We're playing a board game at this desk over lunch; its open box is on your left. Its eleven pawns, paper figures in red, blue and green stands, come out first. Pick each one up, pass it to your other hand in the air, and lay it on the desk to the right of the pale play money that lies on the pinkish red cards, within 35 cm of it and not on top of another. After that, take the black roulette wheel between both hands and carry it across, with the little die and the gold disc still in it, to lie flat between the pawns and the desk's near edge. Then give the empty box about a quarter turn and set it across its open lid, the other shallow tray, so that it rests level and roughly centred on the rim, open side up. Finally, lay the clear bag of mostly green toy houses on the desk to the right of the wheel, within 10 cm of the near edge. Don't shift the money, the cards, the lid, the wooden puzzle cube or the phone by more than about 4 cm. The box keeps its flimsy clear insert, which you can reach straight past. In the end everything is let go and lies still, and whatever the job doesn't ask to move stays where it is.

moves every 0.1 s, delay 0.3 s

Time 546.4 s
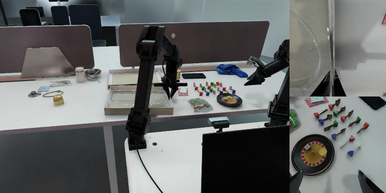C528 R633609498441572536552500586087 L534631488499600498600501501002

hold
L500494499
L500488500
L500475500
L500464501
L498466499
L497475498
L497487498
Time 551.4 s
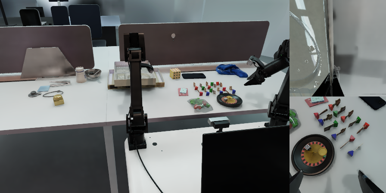C528 R633609498441572536552500586087 L487622521497600499511499401002

L507505501500502496534
L506505501500502497534
L506504501500502497524
L505503501500501497505
L503502501
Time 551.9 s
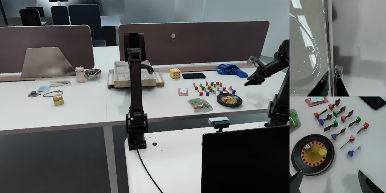C528 R633609498441572536552500586087 L487623521497600499510499400030

L502502500
hold
L500485500
L500470500
L500466499
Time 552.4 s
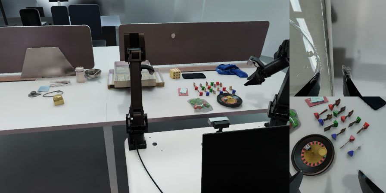C528 R633609498441572536552500586087 L489624521500600499509499400035

R492499497501504499500 L501478494501493498500
R484499493502507499500 L502488492502486496500
R478498491503510498500 L501487495506480494500
R477499491503511498500 L500485498508479494500
R476499492503512498500 L501486497508479494500
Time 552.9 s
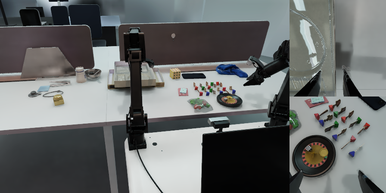C528 R629608496441571539554499584087 L489614520502600500515500401035

R476499493503513498500 L501487497508479494500
R477500493504514498500 L501486497509478494500
R477500494504515498500 L500486498509478495500
R478499495504516498500 L501487498508478495500
R478498496505516498500 L501488497508479494500
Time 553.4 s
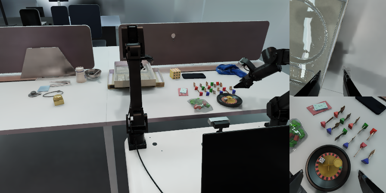C528 R616608489449570549564493577087 L489609517508599512545507411035

R478498496506516499500 L500488496508479494500
R478498496506517499500 L500487496509478494500
R478497497507517500500 L500488496509478494500
R478496497507517501500 L500488496509478494500
R477495497508517501500 L500489496509479494500
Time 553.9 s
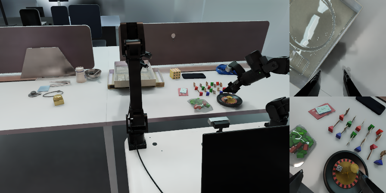C528 R602610482460570559573486566087 L489604513509596526571511431035

R475493497508516502500 L500489496509479494500
R474493497508516503500 L499490496509478494500
R474494496508516503500 L499490496508478495500
R474495495508515502500 L498490495508478495500
R478496495508514502500 L498491495508480495500
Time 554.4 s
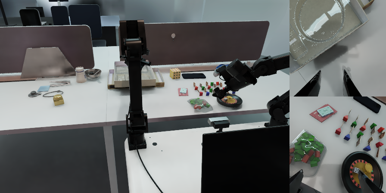C528 R590612476474568569583479552087 L490601509508592539590510458035

R486495498507511502500 L498493498507485497500
R489494500507509502500 L498494500506487497500
R489494500507508501500 L498494499506487497500
R489494499507508501500 L498494499506488497500
R492494500507507501500 L498494500505490498500
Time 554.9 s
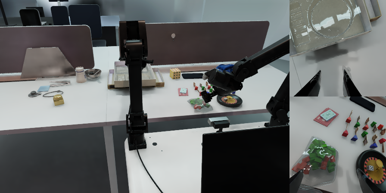C528 R580614472485564575589476538087 L490599506503588548598506483035

R494493502507506501500 L498495501504490499500
R494493502506506501500 L498495500504490499500
R494493502506506501500 L497495500505490498500
R494493501507505501500 L497495501505490498500
R494493502507505501500 L497495501505490498500
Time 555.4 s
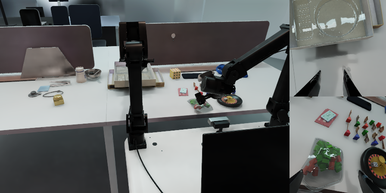C528 R575614470492562578592474530087 L491598504498586551600503498035

R496492503507504501500 L498496502504493499500
R499492504506502501500 L497496502503496500500
R500492504506501501500 L498496503502498501500
R499492504506500501500 L498496503
R499492504505500501500 L498496503
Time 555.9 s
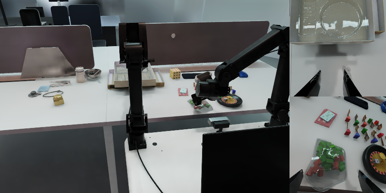C528 R573615469496561579593473525087 L491598503496584554600500507035

R499492504505500501500 L497496502
R500494503504500501500 L498497502
R500495502 L499497502
R500497501 L499498502
hold
